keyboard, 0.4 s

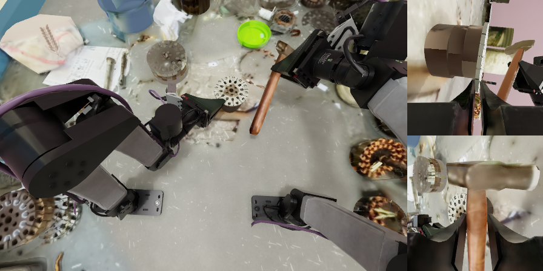R 186 389 305, -39 56 73, 75 65 -10, 28. L 30 469 254, 61 18 77, 12 -98 14, 7. Camera 546, -4 95 30, 100 4 0

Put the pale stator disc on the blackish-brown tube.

R> d51 f63 s23 k10 q8 l29 x28 L> x7
